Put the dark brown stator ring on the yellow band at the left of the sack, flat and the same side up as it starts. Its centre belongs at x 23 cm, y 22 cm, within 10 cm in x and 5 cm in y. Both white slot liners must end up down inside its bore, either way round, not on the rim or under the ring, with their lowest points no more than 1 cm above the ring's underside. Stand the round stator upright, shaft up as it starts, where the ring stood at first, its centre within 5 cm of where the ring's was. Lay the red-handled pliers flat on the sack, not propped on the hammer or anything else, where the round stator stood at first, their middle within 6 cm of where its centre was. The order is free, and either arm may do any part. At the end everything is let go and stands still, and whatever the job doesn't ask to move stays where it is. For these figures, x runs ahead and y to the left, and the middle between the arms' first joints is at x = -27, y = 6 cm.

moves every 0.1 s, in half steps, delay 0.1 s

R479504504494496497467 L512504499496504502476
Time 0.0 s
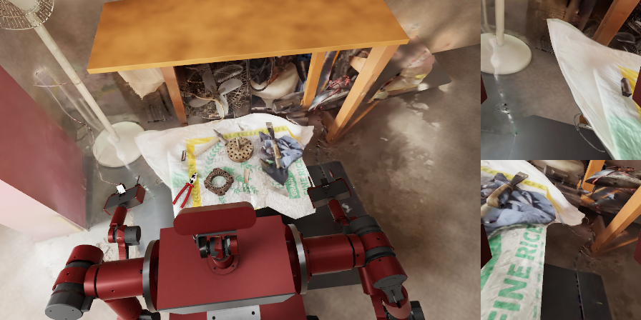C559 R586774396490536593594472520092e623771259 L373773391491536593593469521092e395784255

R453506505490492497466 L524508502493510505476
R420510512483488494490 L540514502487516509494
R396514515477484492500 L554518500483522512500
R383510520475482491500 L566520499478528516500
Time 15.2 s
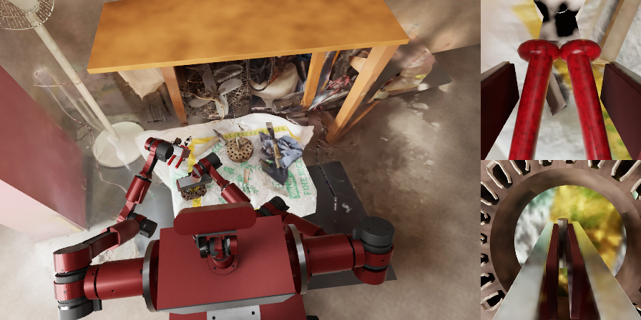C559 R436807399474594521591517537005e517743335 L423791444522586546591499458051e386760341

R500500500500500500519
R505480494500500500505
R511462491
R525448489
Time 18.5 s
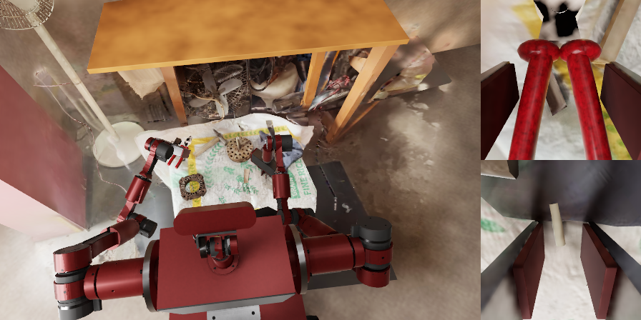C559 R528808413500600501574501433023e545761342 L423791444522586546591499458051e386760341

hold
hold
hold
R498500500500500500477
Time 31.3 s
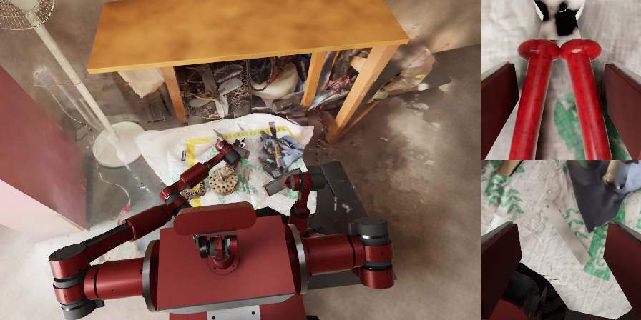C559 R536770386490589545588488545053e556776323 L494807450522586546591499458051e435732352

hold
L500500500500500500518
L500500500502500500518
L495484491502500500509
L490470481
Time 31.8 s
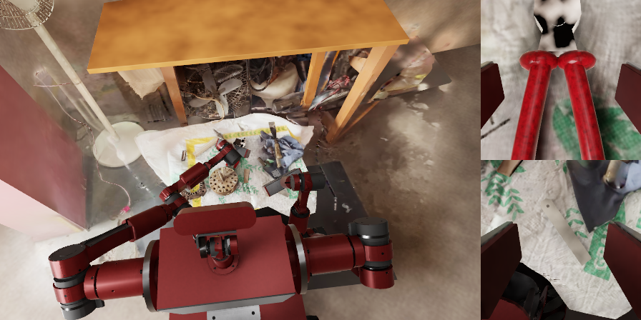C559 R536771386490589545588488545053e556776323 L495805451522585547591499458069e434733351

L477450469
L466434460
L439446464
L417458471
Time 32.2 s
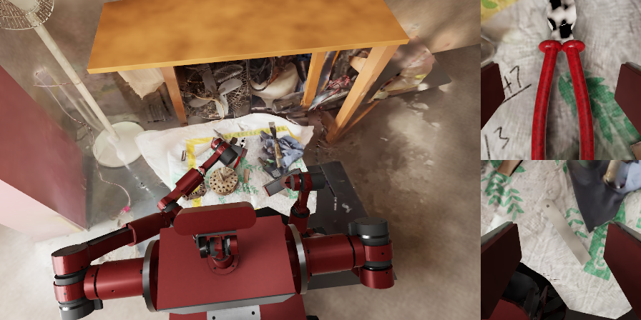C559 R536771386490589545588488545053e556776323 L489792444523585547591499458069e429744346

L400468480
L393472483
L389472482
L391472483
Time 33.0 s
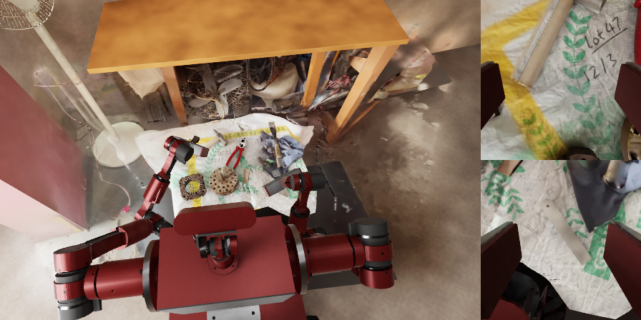C559 R536771386490589545588488545053e556776323 L445778437522585547591500458069e403758342

L431482491
L452488493
L476494496
L494500497
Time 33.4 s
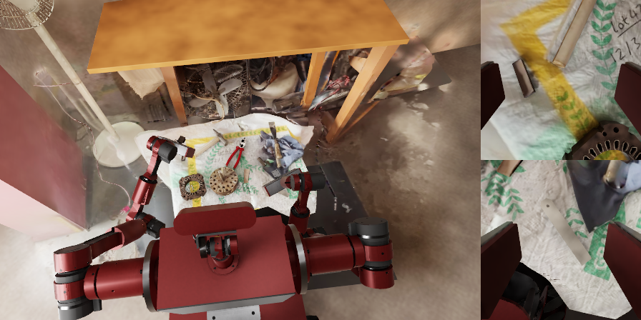C559 R536771386490589545588488545053e556776323 L431775434522586547591499458069e395760342

hold
hold
hold
hold
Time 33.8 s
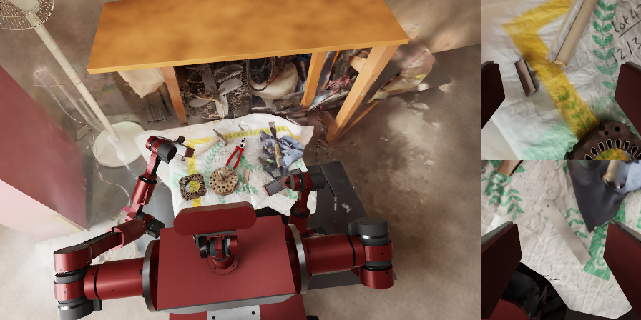C559 R536771386490589545588488545053e556776323 L431774434522586547591500458069e395760342

hold
hold
hold
hold
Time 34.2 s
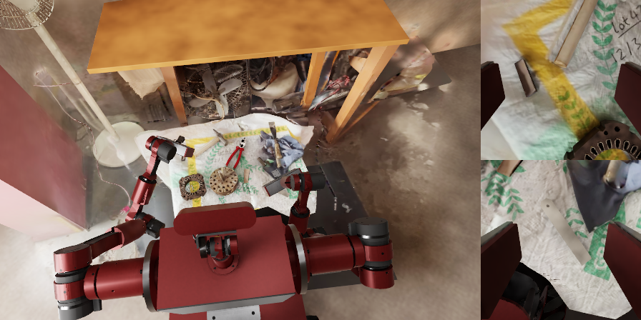C559 R536771386490589545588488545053e556776323 L431774434522585547591500458069e395760342

hold
hold
hold
hold
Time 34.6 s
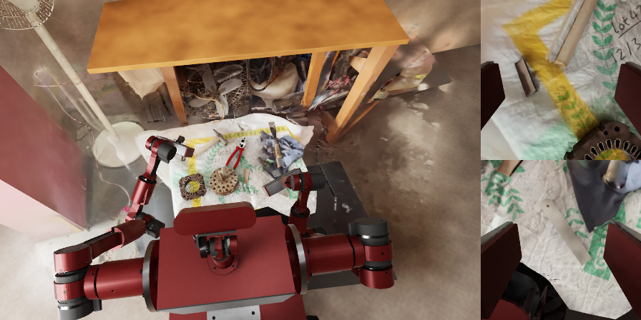C559 R536771386490589545588488545053e556776323 L431774434522585547591500458069e395760342

done
